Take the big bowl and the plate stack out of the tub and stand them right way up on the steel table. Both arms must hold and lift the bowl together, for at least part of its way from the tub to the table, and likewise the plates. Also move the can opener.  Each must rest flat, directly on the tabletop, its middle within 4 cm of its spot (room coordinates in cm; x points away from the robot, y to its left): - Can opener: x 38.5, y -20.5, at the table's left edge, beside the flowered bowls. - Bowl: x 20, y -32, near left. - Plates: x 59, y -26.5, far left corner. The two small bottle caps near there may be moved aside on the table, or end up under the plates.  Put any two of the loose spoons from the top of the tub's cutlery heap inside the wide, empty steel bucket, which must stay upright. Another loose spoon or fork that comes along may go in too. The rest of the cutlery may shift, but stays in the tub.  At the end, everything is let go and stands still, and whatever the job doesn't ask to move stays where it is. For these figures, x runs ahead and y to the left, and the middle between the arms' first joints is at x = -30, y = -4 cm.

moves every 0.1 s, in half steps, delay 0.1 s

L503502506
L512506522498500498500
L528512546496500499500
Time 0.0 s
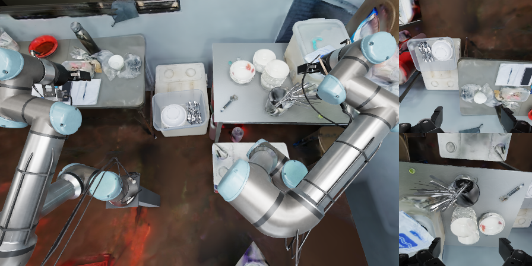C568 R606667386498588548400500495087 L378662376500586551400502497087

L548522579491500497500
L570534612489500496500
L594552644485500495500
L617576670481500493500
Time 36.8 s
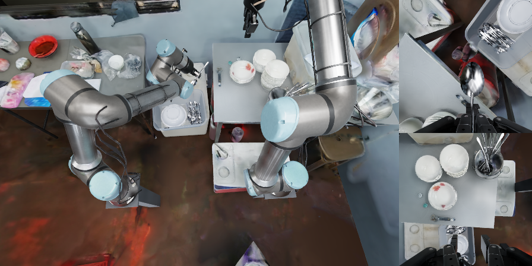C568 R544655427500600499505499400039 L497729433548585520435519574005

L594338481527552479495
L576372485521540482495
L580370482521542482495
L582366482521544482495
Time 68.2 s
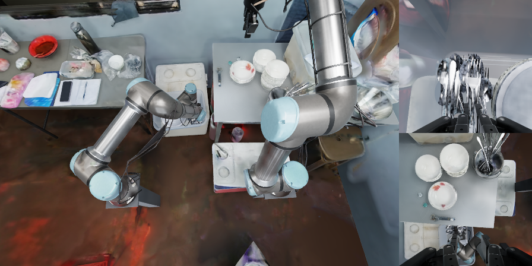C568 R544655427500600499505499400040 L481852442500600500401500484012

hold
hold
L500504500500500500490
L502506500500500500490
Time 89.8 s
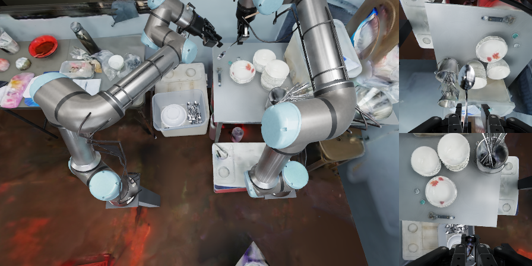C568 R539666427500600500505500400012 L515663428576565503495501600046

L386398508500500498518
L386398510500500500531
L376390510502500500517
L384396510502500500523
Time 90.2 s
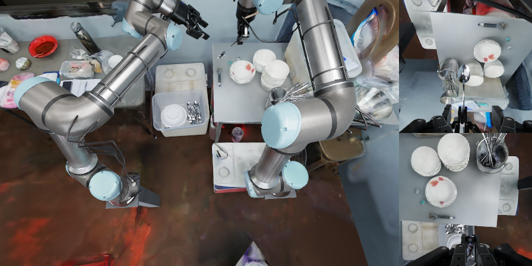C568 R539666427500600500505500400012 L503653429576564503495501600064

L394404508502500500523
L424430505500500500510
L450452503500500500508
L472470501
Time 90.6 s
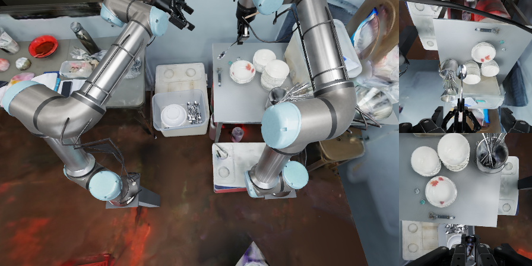C568 R539666427500600500505500400012 L491643430576565503495501600086

L486482498
L494488499
L496492499
L500496500
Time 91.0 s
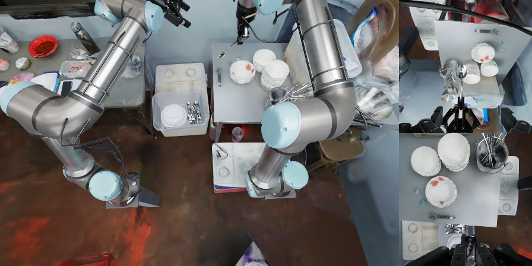C568 R539666427500600500505500400012 L488640430576565503495501600087

hold
hold
hold
hold
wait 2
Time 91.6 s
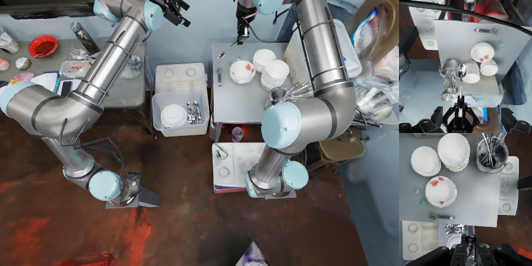C568 R539666427500600500505500400012 L488639430576564504495500600087

L502504500
L500504500
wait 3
R509500505500502500490
R536500518500508500490
R577502535500516500490
R630504556500528500490
R687506573500538500490
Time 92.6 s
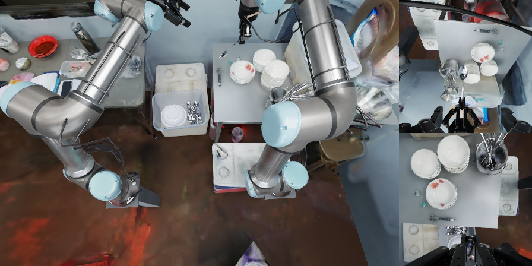C568 R545666429500600500501500400012 L488640430576565503495501600087

R746508581500550500490
R706506563500542500490
R748508560500548500490
R791510548500556500490
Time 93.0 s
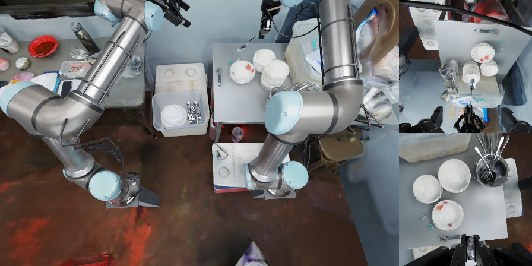C568 R570667438500600500483500401012 L488640430576565503495501600087

R740508535500546500490
R790510520500554500490
R717506509500540500490
R774508490500550500490
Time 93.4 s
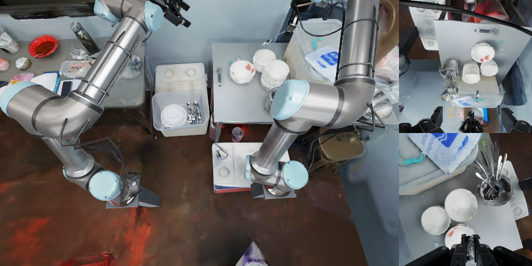C568 R602668442500600500463500407012 L488640430576565503495501600087

R711506487500538500490
R774510464500550500490
R711508467500540500490
R771510438500552500490
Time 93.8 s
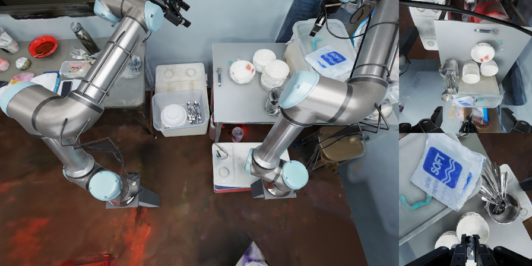C568 R631669440500600500446500416012 L488640430576564503495501600087

R708508447500540500490
R765508413500552500490
R703506428500540500490
R751508389500550500490
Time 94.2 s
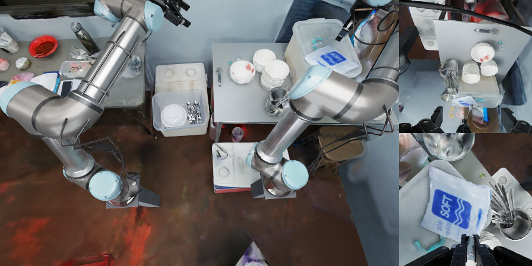C568 R660670432500600500431500428012 L488640430576564503495501600087

R691508410500538500490
R733510370500548500490
R677508396500536500490
R709508358500546500490
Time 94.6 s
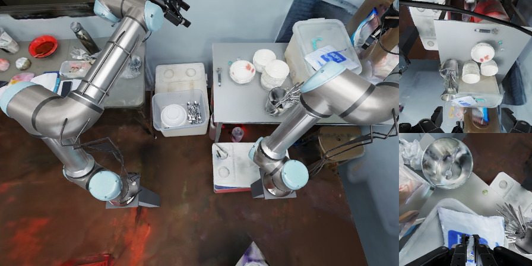C568 R685671420500600500419499441012 L488640430576564503495501600087

R725510326500550500490
R682508354500542500490
R688508331500544500490
R674508325500544500490
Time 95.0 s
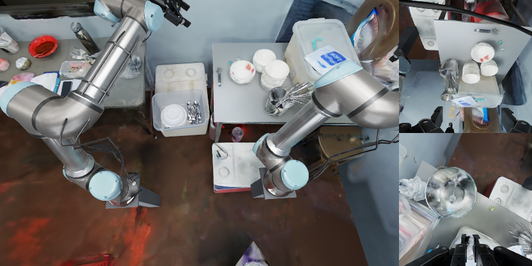C568 R707672404500600500411499455012 L488640430576564503495501600087

R664508321500542500490
R642508335500538500490
R605506370500530500490
R568504413500520500490
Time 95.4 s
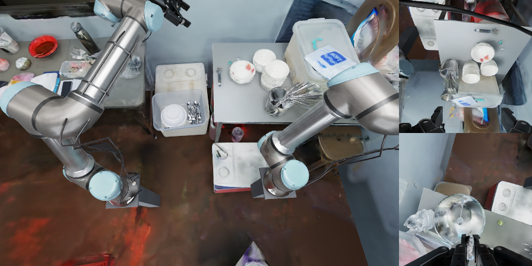C568 R726673384499600500404499471012 L488640430576564503495501600087

R540502448500512500490
R522502474
R512500488
R505500495
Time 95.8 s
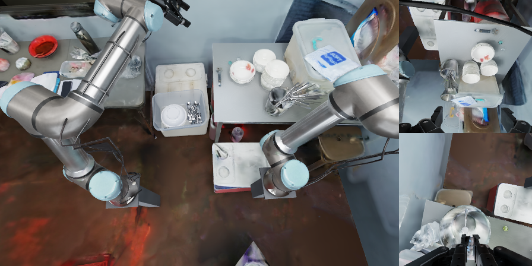C568 R732674375499600500403499478012 L488640430576564503495501600087

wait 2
R497500505
R497500505
R497500505
R497500505
hold
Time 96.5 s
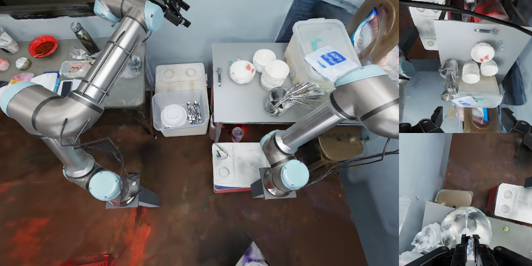C568 R733674375499600500402499478012 L488640430576564503495501600087

hold
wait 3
R506516501502498500490
R516560509502492500490
R528624519504484501490
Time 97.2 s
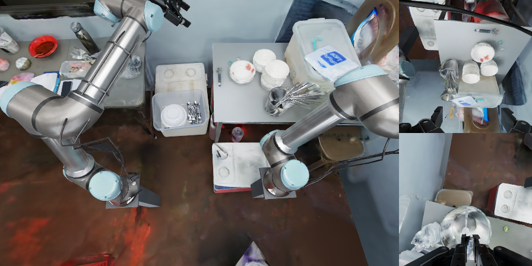C568 R733674376499600500403499477012 L488640430576564503495501600087

R535694528507476503490
R530754533509468503490
R521712527507474503490
R506732523507472503490
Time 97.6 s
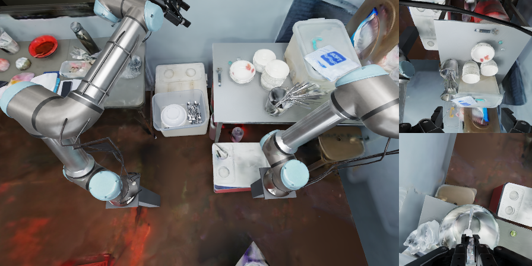C568 R737697379499600502405499468012 L488640430576564503495501600087

R491730518507472503490
R478724514507472503490
R475688508507476503490
R476630504504484501490
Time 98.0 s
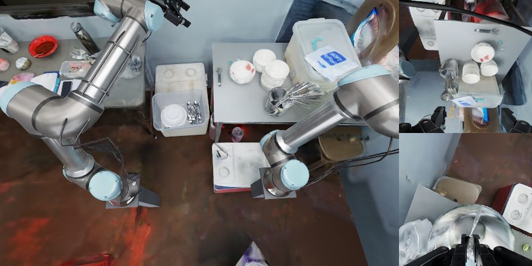C568 R737724381497600505410499457012 L488640430576564503495501600087

R484580503504490501490
R490542502
R494522501
R498510500
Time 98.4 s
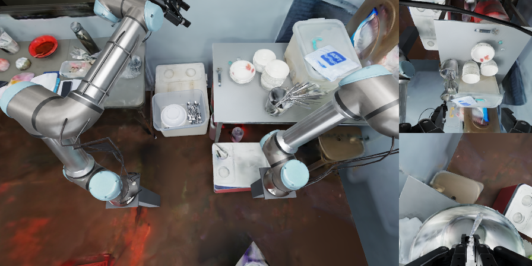C568 R735732381497600506411500454012 L488640430576564503495501600087

R498506498
hold
hold
hold
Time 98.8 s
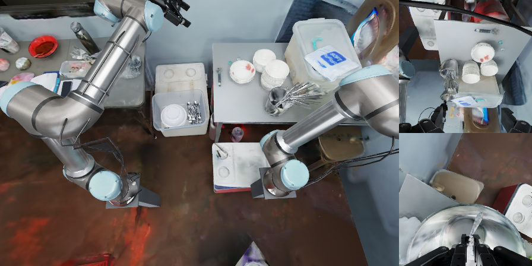C568 R734734381496600506412500453012 L488640430576564503495501600087

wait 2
R502508500
R502516500502500502490
R502526498504500501490
R502534498507500503490
R501538496507500505490
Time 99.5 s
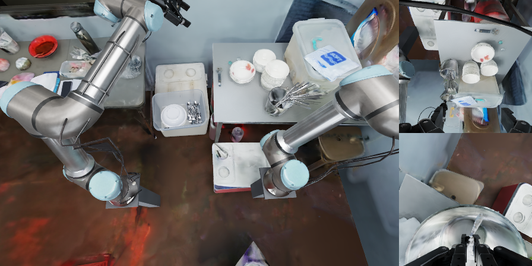C568 R735735381496600507412500453012 L488640430576564503495501600087

R501540496507500505490
R503540495507500505490
R504540497507500503490
R502530498507500503528
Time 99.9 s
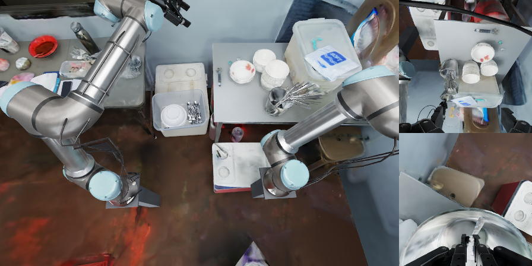C568 R735740380494599511412500453012 L488640430576564503495501600087

R502520500504500501528
R500512500502500502528
R500506500500500500528
R500504500500500500518
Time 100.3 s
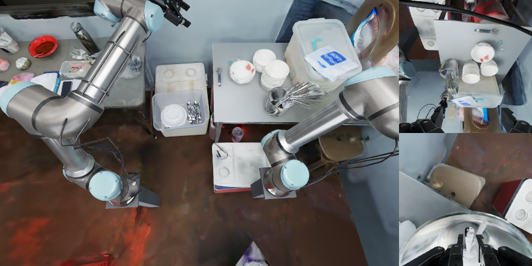C568 R735742380493599512412500453036 L488640430576564503495501600087

hold
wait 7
R500482500498500498500
R500464500495500497500
R500426500489500494500
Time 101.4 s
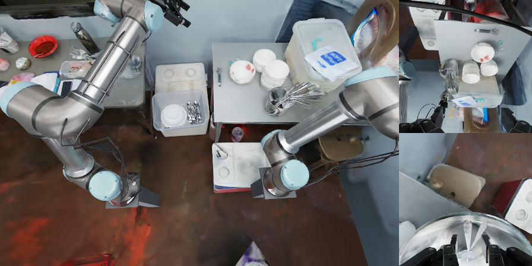C568 R735743380493599512412500453040 L488640430576564503495501600087

R500390500484500491500
R486358500482498489500
R470338501480498489500
R437338501484494491500
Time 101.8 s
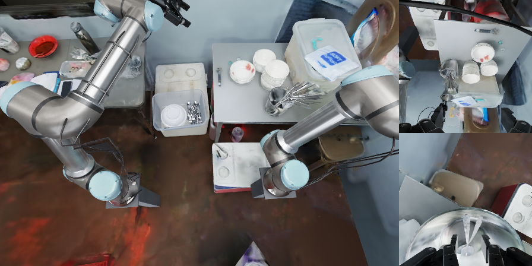C568 R734730380497600505412499453040 L488640430576564503495501600087

R407344502488492492500
R419384502493492495500
R403392503497492496500
R391398503498492498500
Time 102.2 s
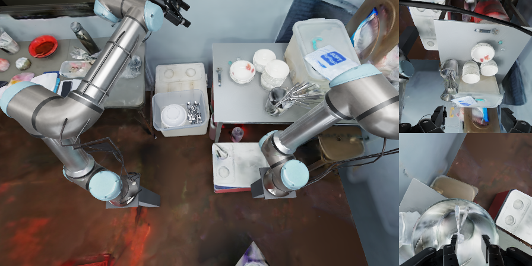C568 R725713380499600500413500450040 L488640430576564503495501600087

R374392502500490500500
R360384502500488500500
R391410501500490500500
R387408502500490500500
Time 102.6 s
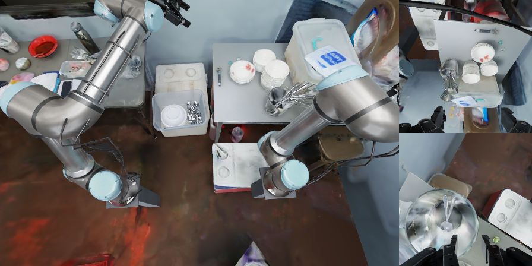C568 R713702381500600500415500448040 L488640430576564503495501600087

R383406502500490500500
R370396502500490500500
R360386502500488500500
R389410501500492500500
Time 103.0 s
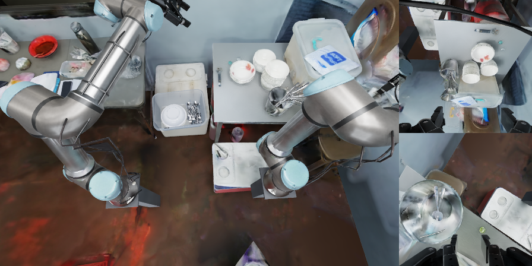C568 R697690381499600500417499444040 L488640430576564503495501600087

R387406502500490498500
R383402502502490498500
R370394502502490498500
R361384504502488500500
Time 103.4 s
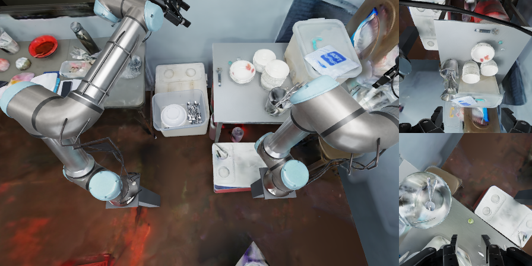C568 R685680381499600499420499441040 L488640430576564503495501600087

R391408503500490500500
R387406502500490500500
R383404502500490500500
R372396502500490500500
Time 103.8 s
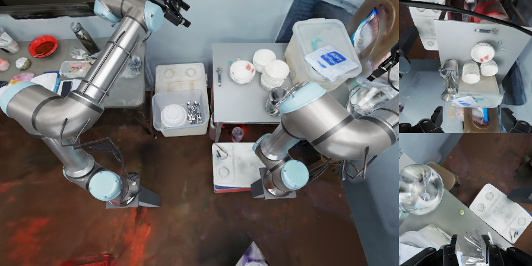C568 R669667382499600499423499437040 L488640430576564503495501600087

R362388502502490500500
R372394500502490500500
R382402500502490500500
R415430501502492500500
